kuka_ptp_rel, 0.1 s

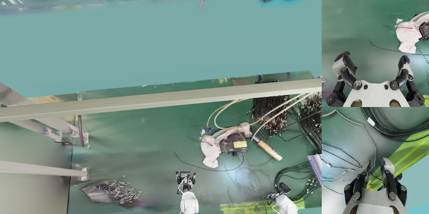R joints -118 -79 116 -128 -73 43 82, 179 -421 38, 15 -21 -97, -82 -57 0, 28. L joints 89 -59 -82 -127 61 16 -55, 454 239 223, 80 -14 -58, -16 -99 3, 120. Camera 427 423 1628, 37 -6 -93, -17 -99 0

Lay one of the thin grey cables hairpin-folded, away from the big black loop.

R: PTP_REL {A1 0.21, A2 -0.27, A3 -0.25, A4 0.44, A5 -0.10, A6 0.17, A7 -0.49}
R: GRIP(27.0)
